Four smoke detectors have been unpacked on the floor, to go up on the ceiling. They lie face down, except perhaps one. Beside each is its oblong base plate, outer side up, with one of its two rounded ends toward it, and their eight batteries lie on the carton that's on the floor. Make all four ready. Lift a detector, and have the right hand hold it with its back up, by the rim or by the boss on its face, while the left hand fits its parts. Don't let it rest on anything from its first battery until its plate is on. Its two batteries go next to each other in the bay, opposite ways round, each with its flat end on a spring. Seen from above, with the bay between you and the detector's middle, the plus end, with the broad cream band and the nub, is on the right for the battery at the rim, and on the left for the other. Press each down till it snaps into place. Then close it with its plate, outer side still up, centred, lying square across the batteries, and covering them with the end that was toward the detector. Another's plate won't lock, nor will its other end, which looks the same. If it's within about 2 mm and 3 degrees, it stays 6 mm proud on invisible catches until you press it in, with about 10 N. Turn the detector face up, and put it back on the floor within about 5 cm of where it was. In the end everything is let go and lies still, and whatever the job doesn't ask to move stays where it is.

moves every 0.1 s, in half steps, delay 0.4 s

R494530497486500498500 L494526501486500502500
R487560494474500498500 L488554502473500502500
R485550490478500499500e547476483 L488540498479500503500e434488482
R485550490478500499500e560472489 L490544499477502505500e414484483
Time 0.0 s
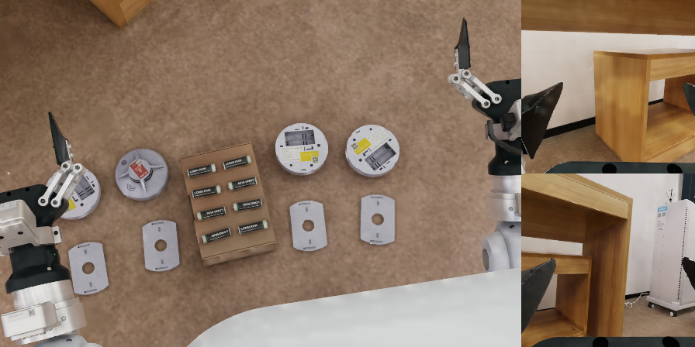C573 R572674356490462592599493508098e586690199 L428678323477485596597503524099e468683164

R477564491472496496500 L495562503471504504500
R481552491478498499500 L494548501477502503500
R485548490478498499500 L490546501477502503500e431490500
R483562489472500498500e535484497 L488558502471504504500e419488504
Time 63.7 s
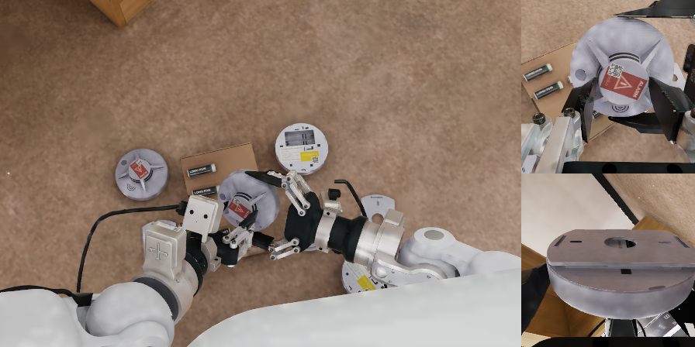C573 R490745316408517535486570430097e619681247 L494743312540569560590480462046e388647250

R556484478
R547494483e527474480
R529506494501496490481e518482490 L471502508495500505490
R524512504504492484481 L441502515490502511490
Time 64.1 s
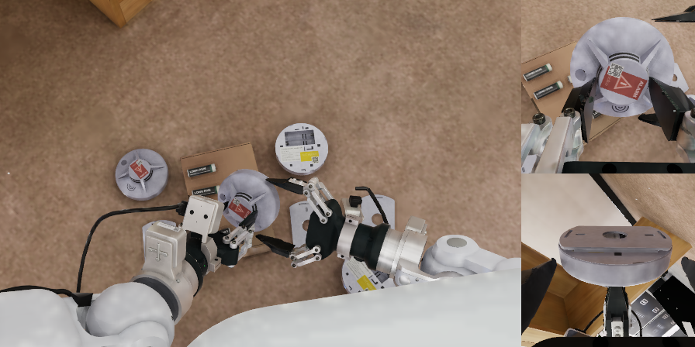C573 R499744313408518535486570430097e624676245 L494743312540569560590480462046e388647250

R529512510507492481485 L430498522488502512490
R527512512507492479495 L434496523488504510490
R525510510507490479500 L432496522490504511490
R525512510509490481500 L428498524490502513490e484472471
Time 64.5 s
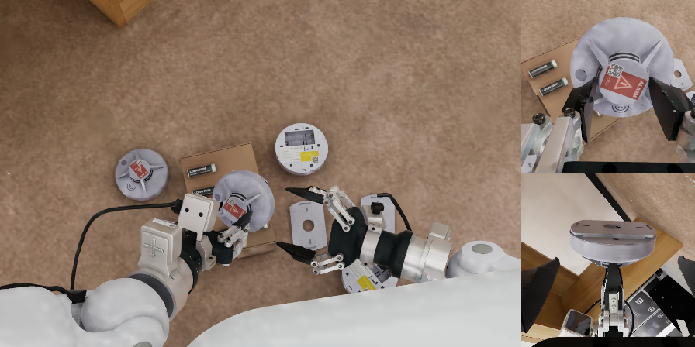C573 R507745310408521533491571430088e629671243 L489744313539572557591481462046e386644249

R525512510509490481500 L430502522488502510490e487478476
R525514506507490479500 L432502524488502510490
R525512508507490481500 L428504524488504512490
R525512508507490481500 L432510524488504510490
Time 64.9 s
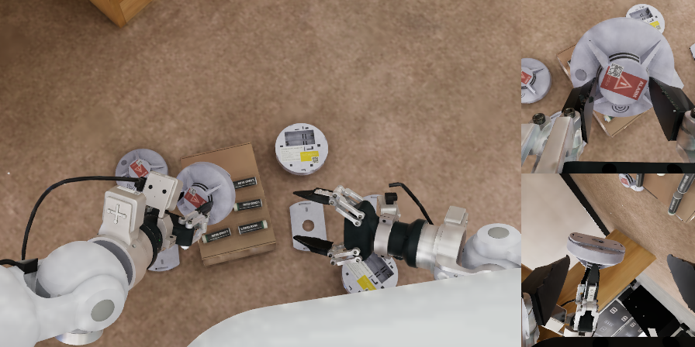C573 R512748311410534529507574433079e632667245 L475744316533580550591486461046e382636245

R525514510507490479500 L430518524488502510490
R523512509507492481500 L430522522488502512490
R523512509507492481500 L432530520488502512490
R525514506505490479500 L439538517488504510490
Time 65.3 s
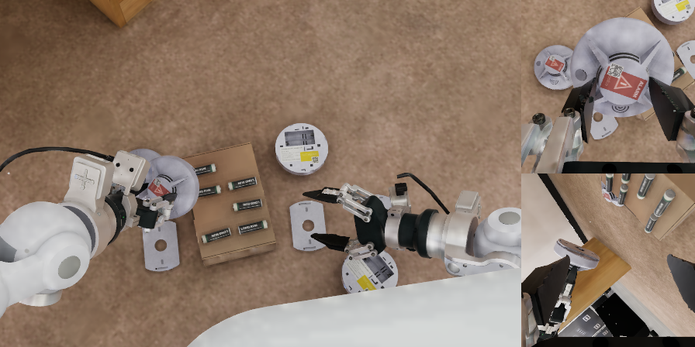C573 R518752312414546524522575438079e635663247 L462745320528587541591489459046e380631242

R525510508507490481500 L441540515488504510490
R523510509507490481500 L441542517486504512490
R525514508507490481500 L443544518486504512490
R523512509507490481500 L442544520488504510490
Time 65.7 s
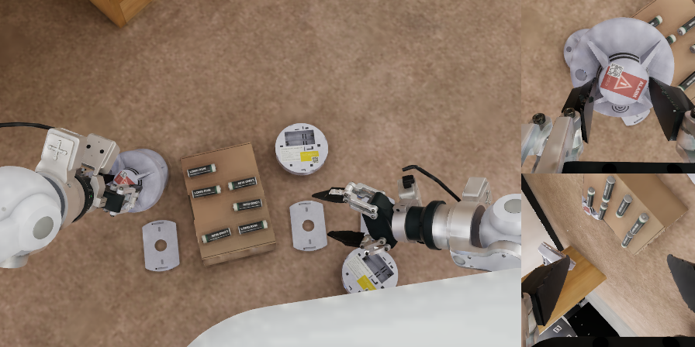C573 R522756313420556521536573442079e636660249 L449749323523591534591493458046e380629244

R525514508507490479500 L439546515486504510490
R523512509507490481500 L439546515486504512490e526494556
R523512507507492481500 L441546517488502512490e529492563
R523512509507492481500 L445550516486504512490
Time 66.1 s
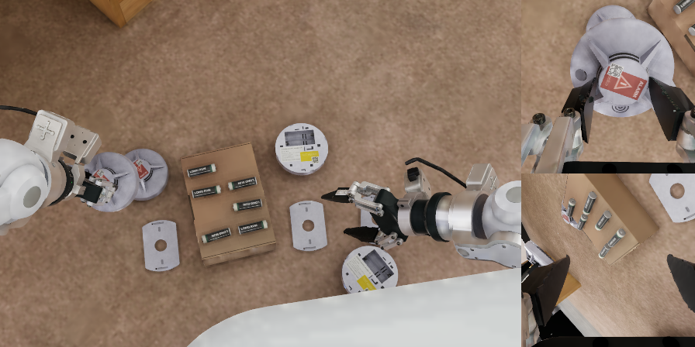C573 R529760314429568518552568449079e637658252 L437758327516596523589496455046e383630251

R521512507507490481500 L448558512486504510490
R523512509507490481500 L452558513486504510490
R521512507507490481500 L461566506486502510490e550524560
R521514507507490481500 L473570506488502510490e558530561
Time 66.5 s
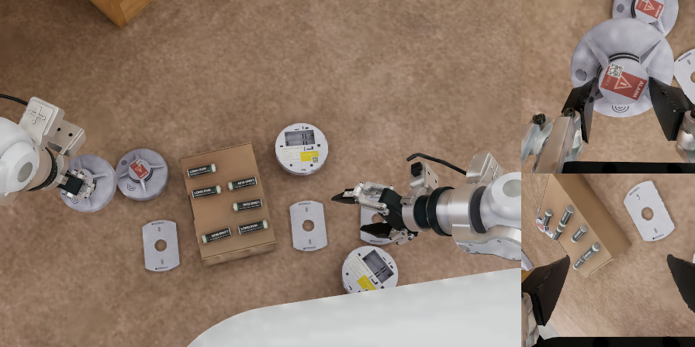C573 R534763315439577517565561456079e637657254 L426768329509599513588498453046e388631261

R519514507505490481500 L477570503491504509490
R523520507507490477500 L484552502495502505490
R527522510510488473500 L488534500
R525528506508486471500 L496522501e523508520
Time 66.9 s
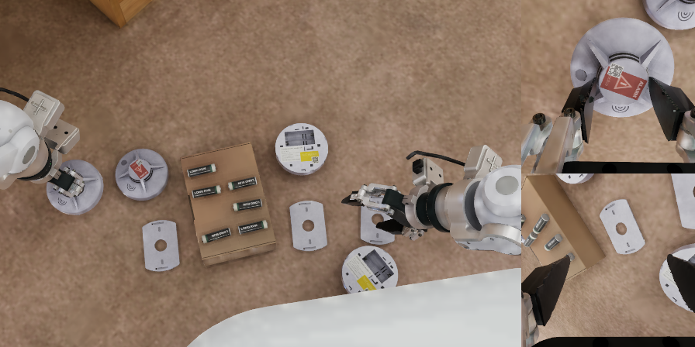C573 R540767316450585516577552464079e637657255 L418780331503600503587499450046e397635272

R521530509508484471500 L502520500e523504522
R517534509508484471500 L498510500500500502520
R519538507508486471500e471536508 L498504502500498500520
R514540504508486473500e467542505 L500502498498500500518
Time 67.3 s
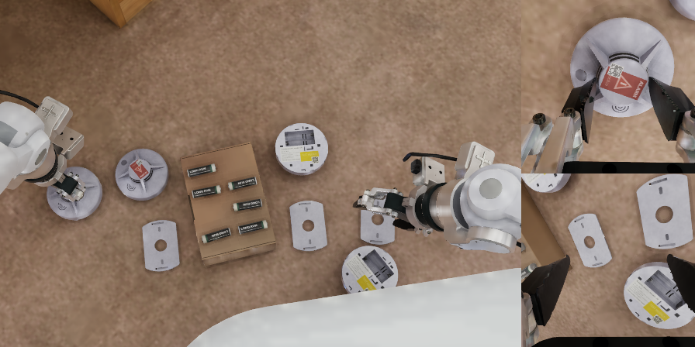C573 R546772317464592517587540472079e636658257 L416789332500600501586500449046e403641277

R508544499508488473500 L500502498498500500506e512492514
R502540498505492479500 L503486496e506476515
R494528497502494488500 L500472498
R497518504503496492500 L500470498
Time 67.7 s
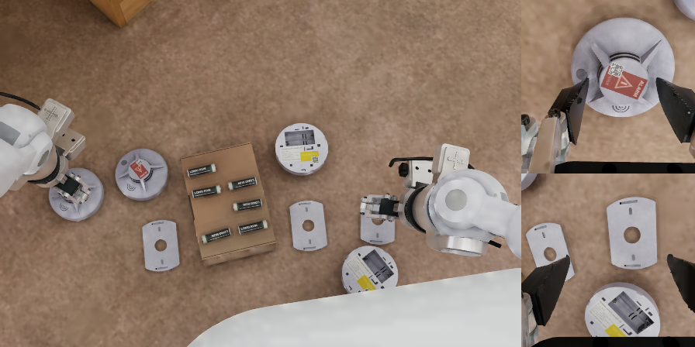C573 R552779319485597521597518486079e630664260 L416791332500600501586500449062e406641280

R501514504503498494500 L499478494
R500512502 L501484494
R502510502501498496500 L501486496e506474513
R502510502 L499486494e510472516
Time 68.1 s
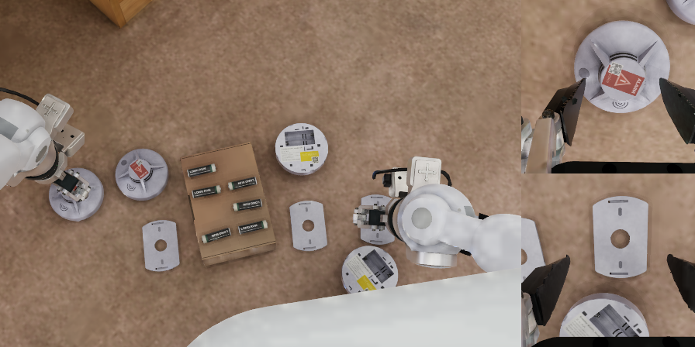C573 R553786318496597524599506492079e625670262 L416788333500600501586500449065e406638281

R499510504501498496500 L500486498
R501510504503498494500 L503488496
R497506504 L501492496
L497496495
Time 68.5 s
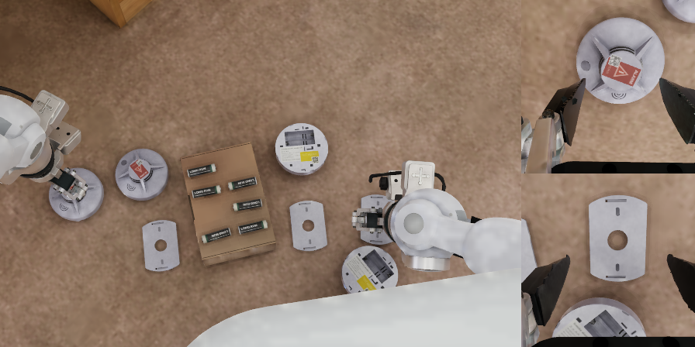C573 R553788318499597525600503493079e623672262 L416784332501600500586500450065e405634281

L497500495e509490509
L497500495e509490509
hold
hold
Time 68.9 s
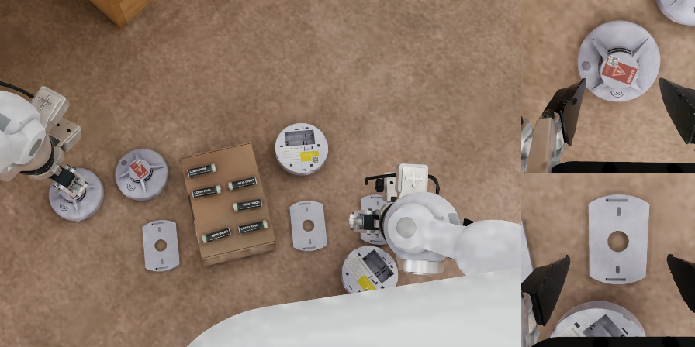C573 R553790318501597526600500495079e621673262 L417782332500600500586500449065e405631282

hold
hold
hold
hold
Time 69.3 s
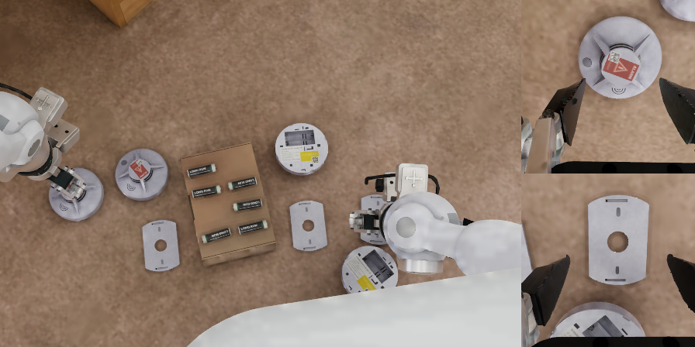C573 R553790318501597526600500495079e621673263 L416782332500600500586500449065e406630283

hold
hold
R499518504 L517476507
R501536508 L533452511
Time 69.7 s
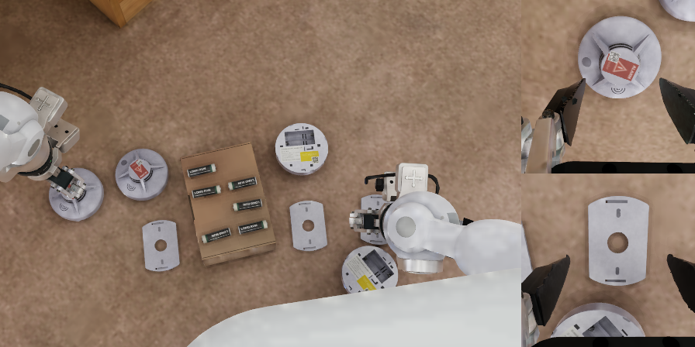C573 R553790319501597526600500495079e621674263 L416782332500600500586500449065e406629283

R501540506 L550446518
R503536509 L555454514
R501524506 L562466515e530466529
R501514504 L570472520e543468537
R498506502 L543484512
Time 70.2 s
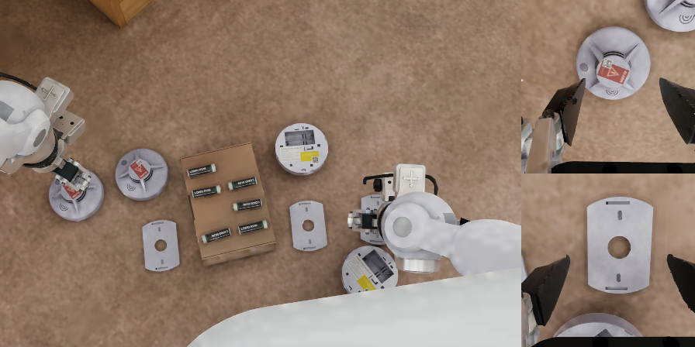C573 R553794320501597526600500495079e619675263 L419777333500600500586500449065e406626284

R498502500500500500460 L539500510
R498500500500500500460 L552508516
R500500500500500500460 L547506513e546496529
R500500498500500500460 L529520510e548502527
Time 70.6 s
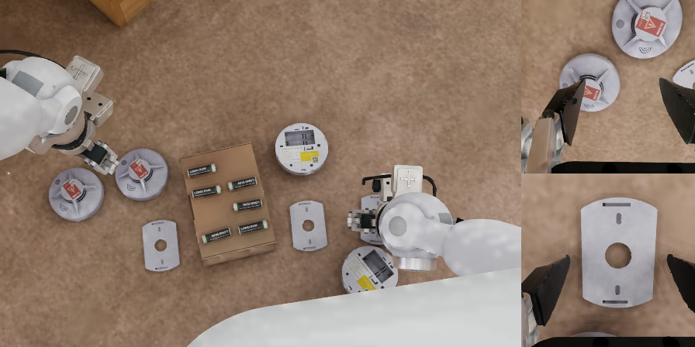C573 R553799321502597526600500494079e617677264 L433768338501600500586499449065e412619289

R500500498500500500460 L519534511
R500500498500500500460 L521526505
R500480498 L510522503
R500466498 L499522504
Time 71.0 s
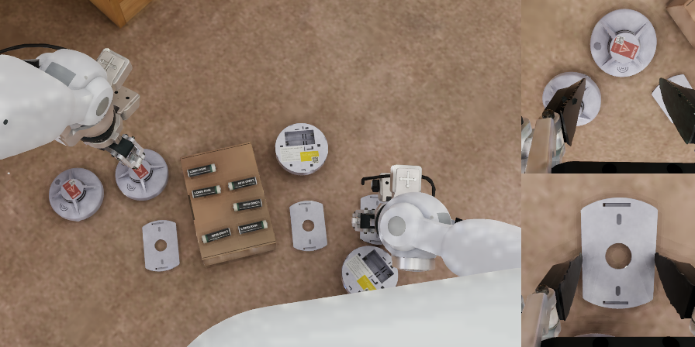C573 R553799321502597526600500494060e617677264 L442770341501600500586499449065e418620293

R498462502 L504526499e523514509
R498468502 L504520501e523510509
R497472504 L500516500
R497478504 L498514500
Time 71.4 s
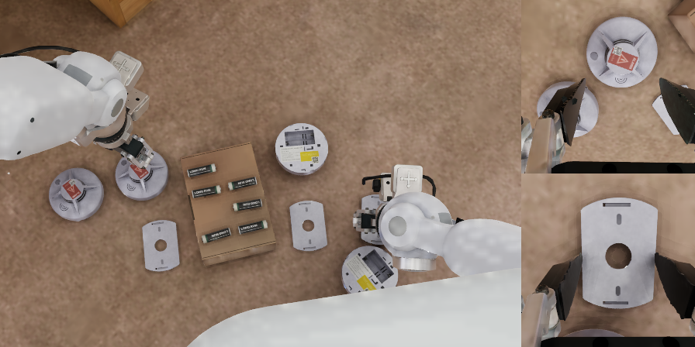C573 R553798321502597526600499494060e617676264 L444774342500600500586500449065e423623296

R497482504 L502512498
R498482502 L500512500
R498482502 L500512498
R499482504 L502512498
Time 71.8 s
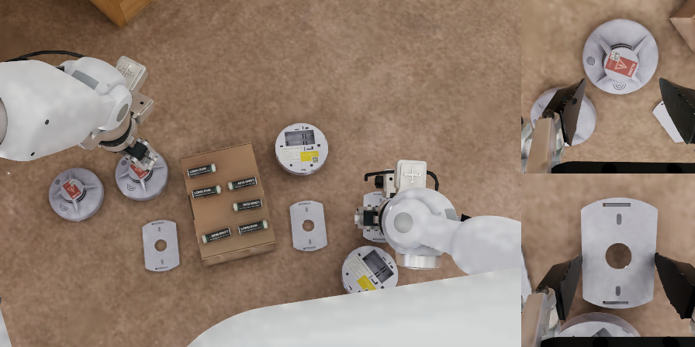C573 R553791320502597526600500494060e620674263 L445778342500600500586500449065e427626297

R499486504 L502508498
R500492502
R498496502e499504492
hold
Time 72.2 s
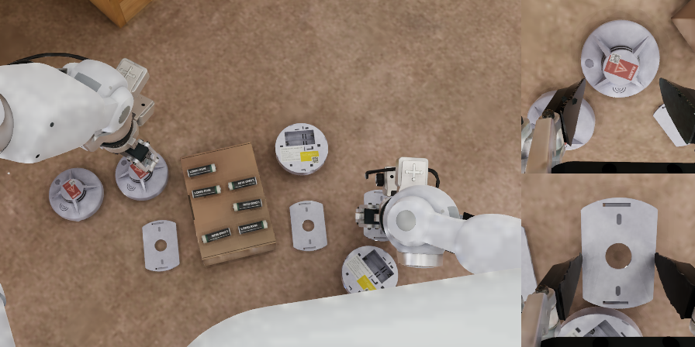C573 R553788320502597526600500494060e621673263 L445781342500600500586500449065e427628297

hold
hold
hold
hold
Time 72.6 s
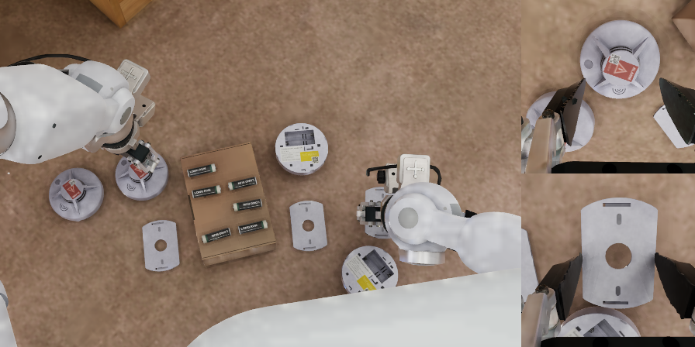C573 R553787321502596526600500494060e622673263 L445781342500600500586500449065e428629297

hold
R479498479500506500490
R456494459500510500490
R436494444497510504490
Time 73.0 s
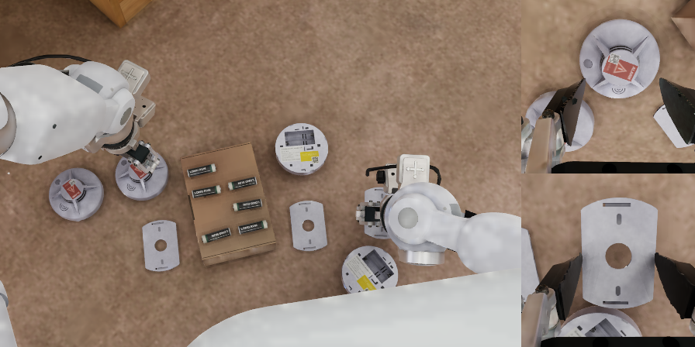C573 R553787321502596526600500494060e621673262 L446781342500600500586500449065e428629297

R457496463497506504490
R459498464500508502490
R456496459502512498490
R436494444500512502490
R457496461498508502490
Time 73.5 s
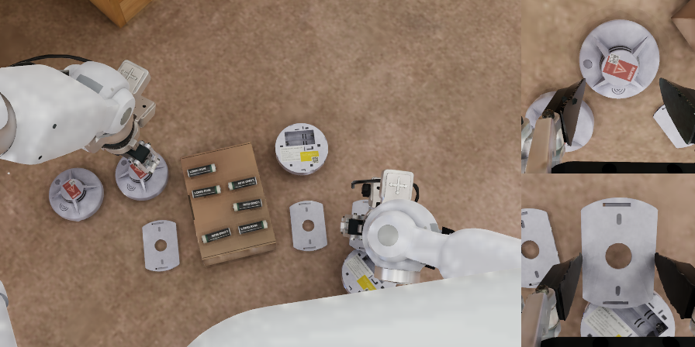C573 R546786314503597526599500488060e618677260 L446781342500600500586500449065e428629297

R459496464498508502490e473526476
R454494459500512500490e464532470 Le509494505
R438494444500512502490 Le509494505
R457496461500506502490 L496498501
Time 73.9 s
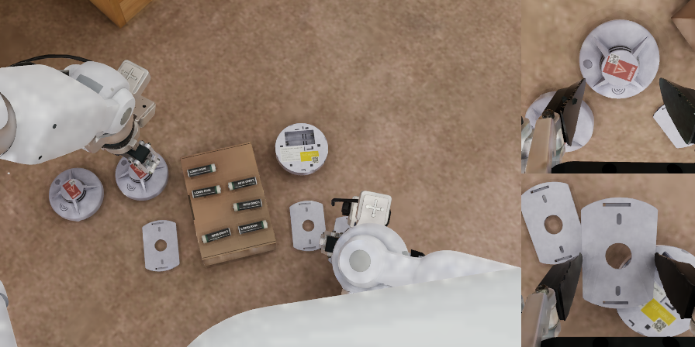C573 R537785306506596526598500480060e612683257 L446781342500600500586500449065e428629297

R463514464500508502490
R461530464500514500490
R454538453498512500490
R474552470498510500490 L498526500
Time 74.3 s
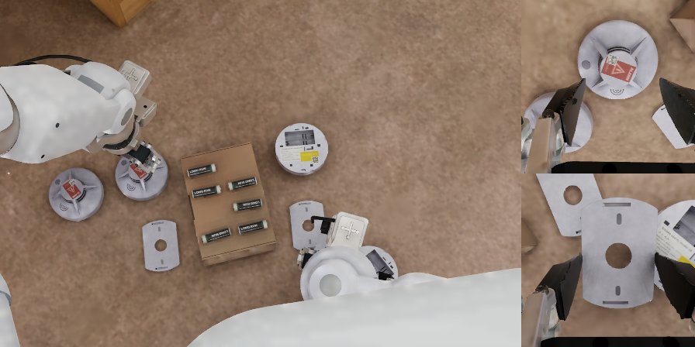C573 R528784298508596526596500472060e605688253 L446781342501600500586499449065e429628298

R494570487500510500490 L500550500500498500500
R507556497500508498490 L501546494
R507532497 L500534500
R502518500 L501530506
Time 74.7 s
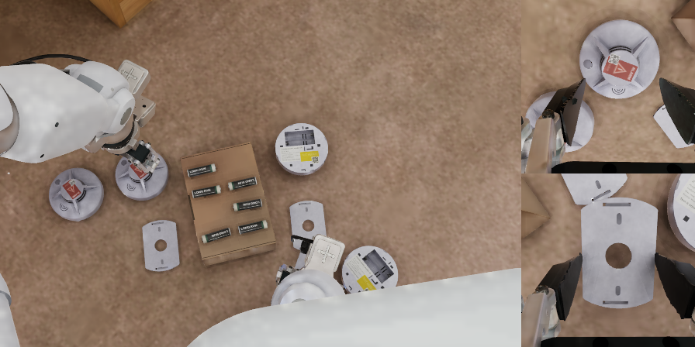C573 R520789292509596525593501465060e598693250 L445782343500600500586500449065e429629298

R504512501500500500519 L502526500
R504506501500500498519 L502516500
R504502501500500498517 L500506502502500500460
R502502500500500500506 L502502500502500500460e495506495
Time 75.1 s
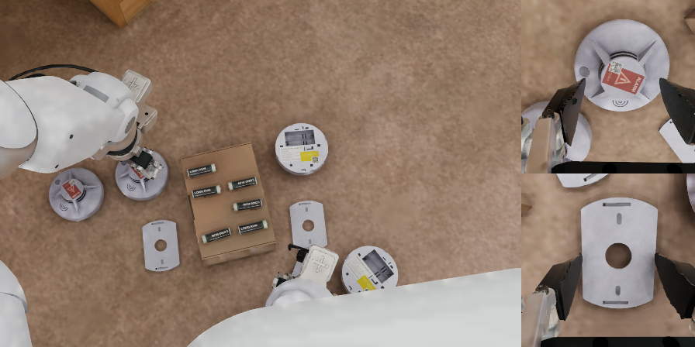C573 R520798291510596525592501461060e594695248 L445790342500600500587500450065e432636297

L502502498500500500460
L501502496498498500460
L500502498500500500460
L500502498500500500460
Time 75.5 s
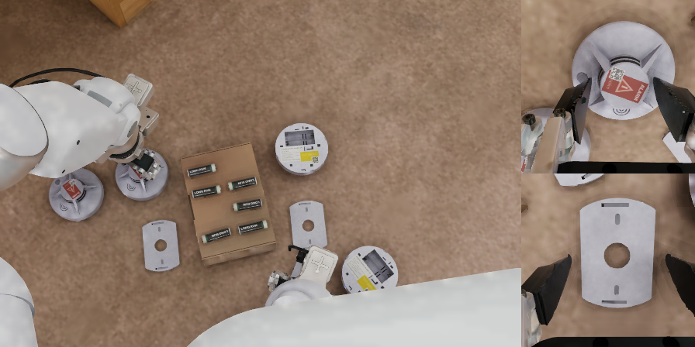C573 R520799291510596525592500461077e593695248 L445793343500600501587500450051e433639297

R499478494
R496456489
R489456490 L500482498
R491472493e504500486 L500466498
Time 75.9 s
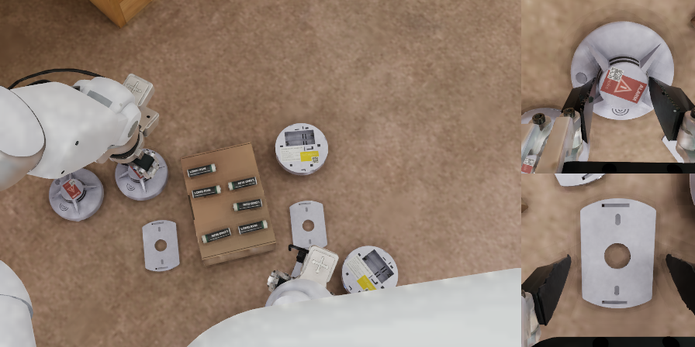C573 R520799291510596525592501461078e593695248 L445793342500600500587500451046e432640296

R497482493e500502486 L501460504
R497486493 L501468504
R494486497 L502476498
R496488499 L500480500
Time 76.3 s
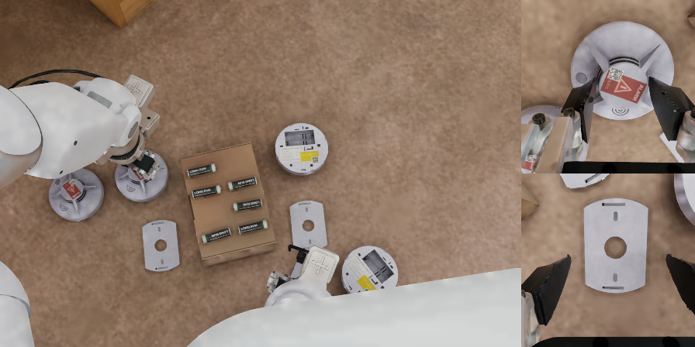C573 R520792289510596525592500461078e595694247 L446791342500600500587500450046e431638297

R498490500 L500480502
R498492500 L499482504
R498492498 L497482504
R498490498 L500482502
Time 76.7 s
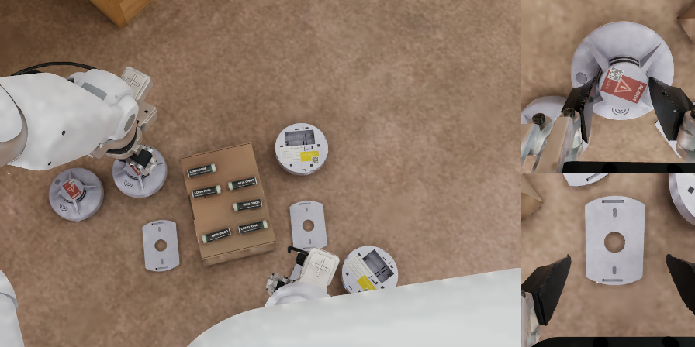C573 R519790288510596525592500461078e595694246 L446786342500600500587500450046e429633297

R498494500 L500486502
R498496500 L499492504
L497496504
L499496504
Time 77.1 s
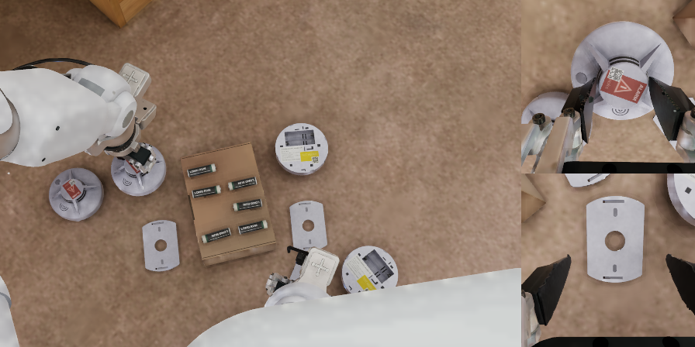C573 R519788288510596525592500461078e595694246 L446782342500600500587500450046e428630297

L499496504
L499496504
L497496504
hold
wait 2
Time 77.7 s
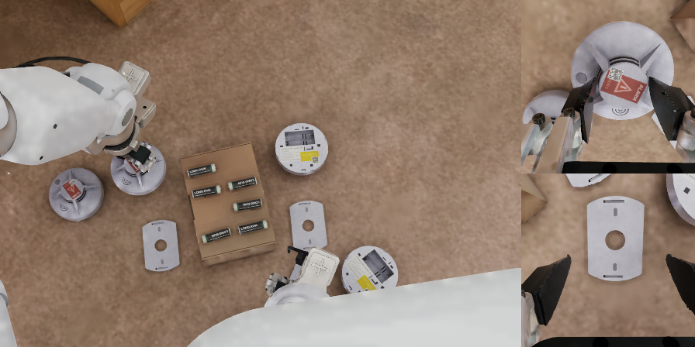C573 R519788288510596525592500461078e596694246 L446781342500600500587500450046e428629297

hold
R498480500498504514521 L507478495507498497490
R498458502496508530521 L513456492513496492490
R505448507497510536515 L520450485516496488490
R507446509497510536505 L528454478516496488490
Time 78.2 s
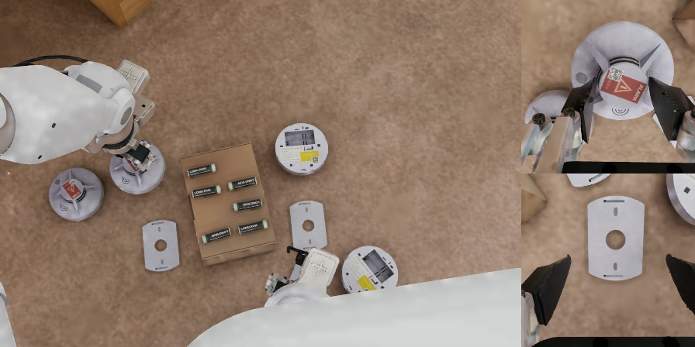C573 R519788288510596525592501461078e597694245 L445781342500600500587500451046e427627297

R507448509497510534500 L535460469514496488490
R508448513497512534500 L541462466514496488490
R510450516497512534500 L546468462514496488490
R511450520497510534500 L548470463514496488490e456494467
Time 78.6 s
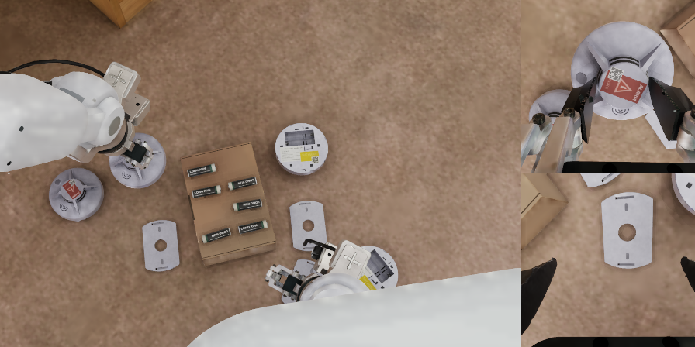C573 R518781288494597522589516457097e606690243 L447774342504599509588501453046e420621295

R511452522497510534500 L546472462514496488490e456502467
R513452524497510534500e549452471 L548472463514496486490
R515454522497510534500e543454472 L550474461514496486490
R515456524497512534500 L548474463514496488490
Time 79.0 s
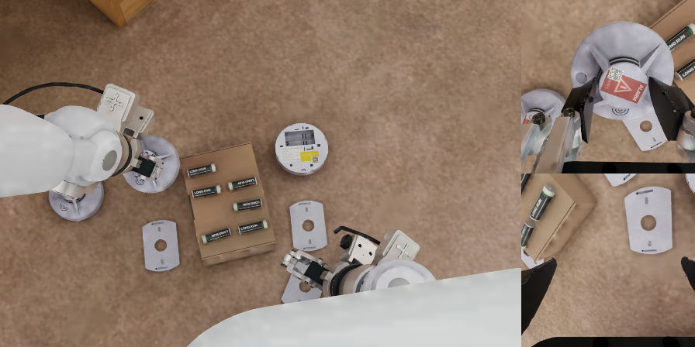C573 R517769290467592521576539448097e621679237 L454765337512597523590499457046e411615289

R514460526495512534500 L546474460514496488490
R516462527495510532500 L546474460514496486490e474520474
R514464530497510532500 L546476460514496486490e476524474
R508464529495512532500 L548476463514496488490
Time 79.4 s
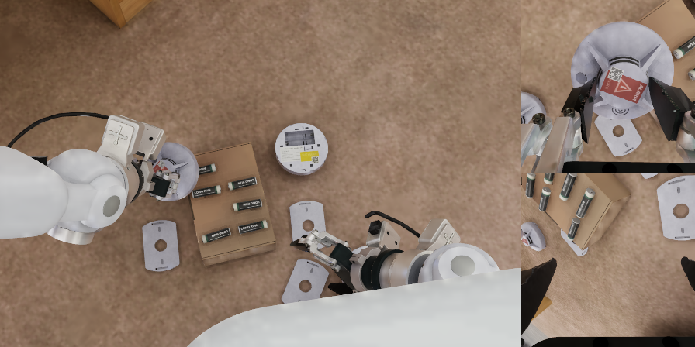C573 R518758295445580522559556442097e631670233 L463759331520592535591496460046e404615283

R497470532495512534500 L550474463514496488490
R487472534497512534500 L548474465512496486490
R477484533495512534500 L548476465512496486490e488534484
R465490531495510534500 L545478466514496486490e492540485
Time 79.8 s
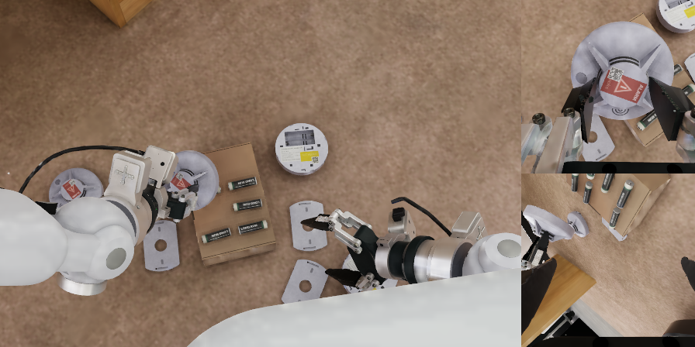C573 R518748300427564524539567437097e636663231 L471753325526585546592492462046e399619278

R463500529495510532500 L547480469510498487490
R466504523496510528500 L540484476507498493490
R473508518497508522500 L537484483507498493490
R484506512498504512500 L524492485e494522487
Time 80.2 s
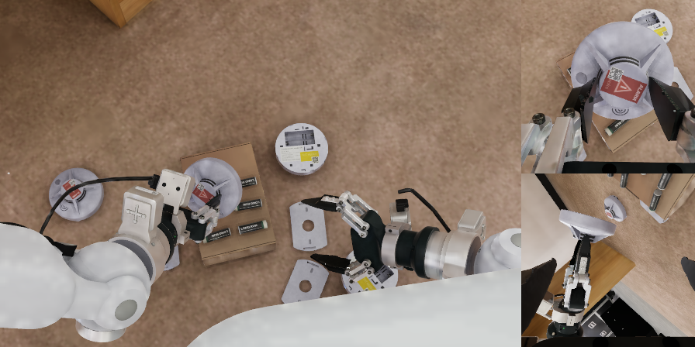C573 R515743305416547527519572433097e634665229 L480748320531578555592489464046e398623276

R488504510499504510500 L518494490e490520482
R486502510498504512500 L515492494502498498490
R485506508498504512500e488512514 L522492491
R486504510499504510500e493508519 L518494489501500496490
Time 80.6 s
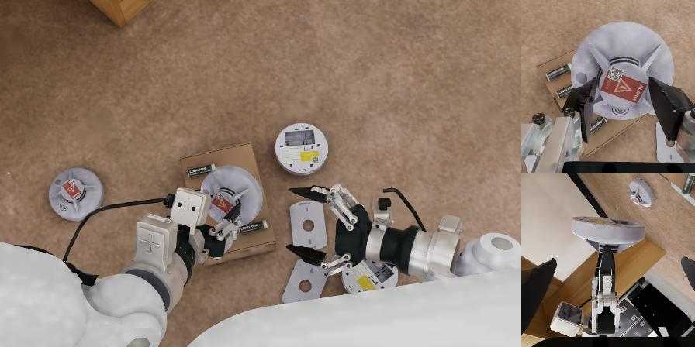C573 R507743309410530532499572430097e626675228 L488744315535571560592485464046e398629276

R489504506499502508500 L519492493e496516489
R489502508499502508500 L517494492503500496490e494520487
R489504508499504508500 L513494494
R491502507499504506500 L509496493
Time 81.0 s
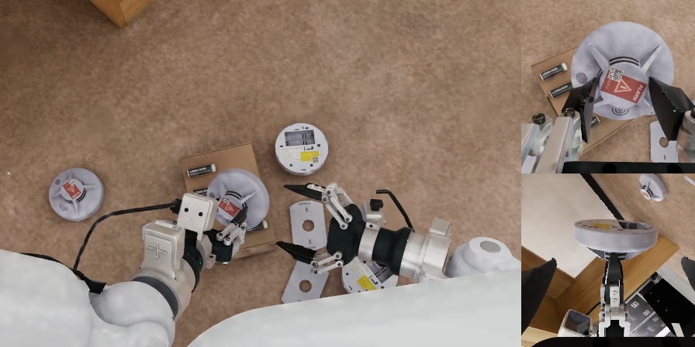C573 R505743310409523534492571430097e623678229 L490743313535571562592484465046e398632274

R495504503e502500516 L507496497
Re506496517 L507498497
L506500499
L506500499
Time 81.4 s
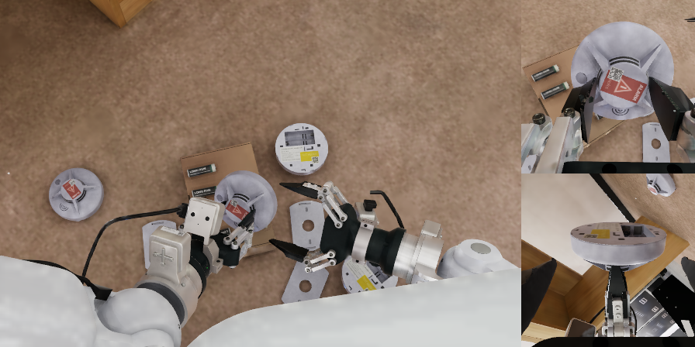C573 R503743311408519535487570430097e621679230 L493742312536569562592483465046e397635273

Le497506493
Le497506493
hold
hold
